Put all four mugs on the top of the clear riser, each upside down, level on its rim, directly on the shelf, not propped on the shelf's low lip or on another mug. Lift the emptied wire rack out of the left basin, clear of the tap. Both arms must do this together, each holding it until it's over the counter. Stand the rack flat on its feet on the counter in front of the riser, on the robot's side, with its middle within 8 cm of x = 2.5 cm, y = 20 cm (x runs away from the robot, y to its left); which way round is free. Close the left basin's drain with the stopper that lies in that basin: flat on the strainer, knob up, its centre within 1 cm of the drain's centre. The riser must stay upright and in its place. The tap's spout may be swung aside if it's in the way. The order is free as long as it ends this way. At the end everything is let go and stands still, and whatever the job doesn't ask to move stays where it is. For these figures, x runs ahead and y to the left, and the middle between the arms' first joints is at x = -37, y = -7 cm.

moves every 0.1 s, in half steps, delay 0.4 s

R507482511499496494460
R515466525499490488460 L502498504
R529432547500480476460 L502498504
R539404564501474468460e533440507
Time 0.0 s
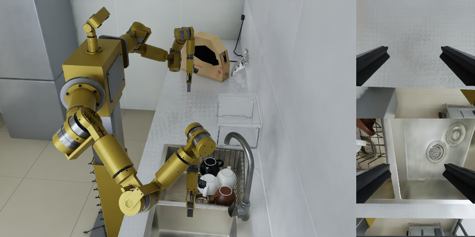C534 R512754462499600501489501401092e473702431 L516753702500600503491503400091e493706739

R546386576502470464466e535426505 L500498504
R547378570502468462479 L500498504
R548378576506468459495
R548378580508470461500
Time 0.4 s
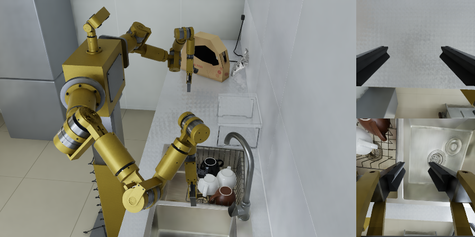C534 R515744469511599501500501400039e476698433 L516753702500600503491503400091e493706739

R550386577511472465500e514432499
R552392579511472467500e505434485
R562434558504486480500
R572470555503496492500
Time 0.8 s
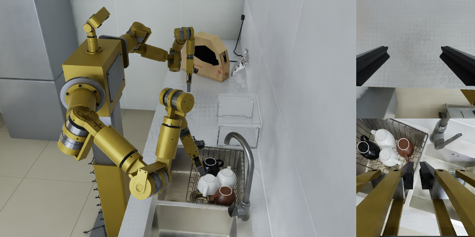C534 R524720483536593508522500402010e483685436 L516753702500600503491503400091e493706739

R572492555504510496500
R571498551504524496500e524488558
R573502547503530494500e522486564
R576500539501534492500
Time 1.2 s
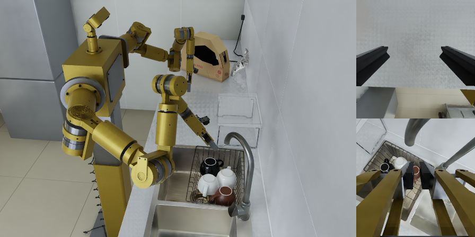C534 R537702497552583519536499407010e486675438 L516753702500600503491503400091e493706739

R577500530501536492500
R579500526501536494500
R580502514501538494500
R579502506499538492500
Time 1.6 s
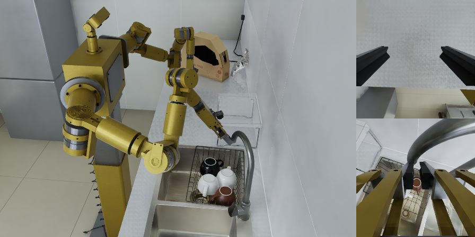C534 R553702505559580509517499401010e490674450 L516753702500600503491503400091e493706739

R564502502499530494500
R550504499500524496500
R526504501500512498500
R505504508
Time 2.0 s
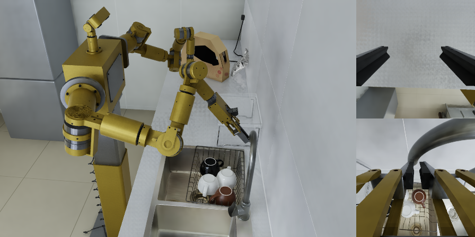C534 R571701506564576491487500401011e494672465 L516753702500600503491503400091e493706739

R500502504
R500504504
R500504502
hold
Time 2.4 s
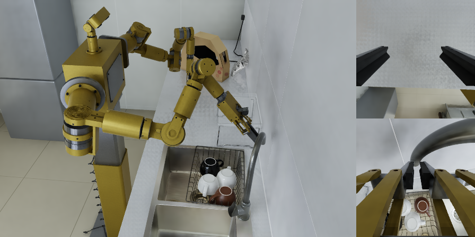C534 R580701505565574482473500404011e494670474 L516753702500600503491503400091e493706739

hold
hold
R483512508500500500522
R465524516500498500522
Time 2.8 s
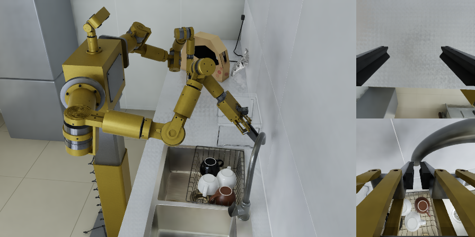C534 R580701506565574482473500404011e494670474 L516753702500600503491503400091e493706739

R447554537500480504515
R435578555501466506500
R454598567499438512500
R475608577498414516500
R487614568496410519500
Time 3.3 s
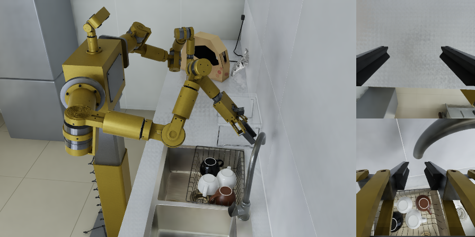C534 R575704510566574485477501403031e494673472 L516753702500600503491503400091e493706739

R489616569494406519500
R491614573492406517500
R491608571491414515500
R491566549495448511500
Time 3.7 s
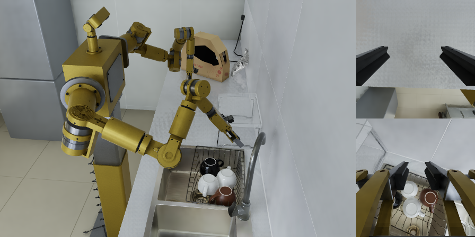C534 R566724527558580517530498405032e491685462 L516753702500600503491503400091e493706739

R490570545495460509500
R493596553492446505500
R490588541497466506500
R490560523498490504500
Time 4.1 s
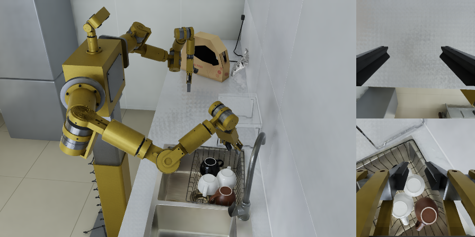C534 R565746540529587540582499443032e490690463 L516753702500600503491503400091e493706739

R497528506
R496510502
hold
hold
